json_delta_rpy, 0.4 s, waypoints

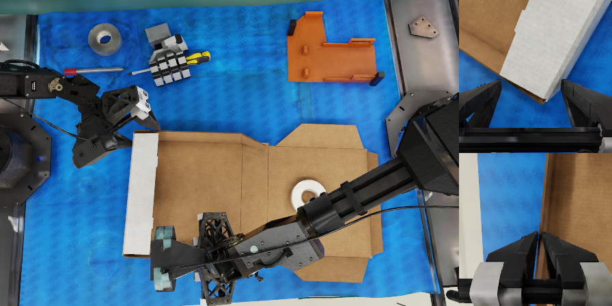R -225 50 62, -7 39 -92, 100 0 -8, 3. L 27 161 65, -21 -48 -85, -35 85 -39, 62. Camera -170 -7 771, 20 -1 -98, -6 -100 0

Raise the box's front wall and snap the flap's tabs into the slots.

{"right": {"position": {"x": 9.9, "y": -1.8, "z": -13.7}, "rotation": {"roll": -1.2, "pitch": -1.4, "yaw": 0.5}, "grip": 0.00}, "left": {"position": {"x": -6.6, "y": 5.3, "z": 3.9}, "rotation": {"roll": -8.9, "pitch": -11.0, "yaw": -2.9}, "grip": 0.86}}
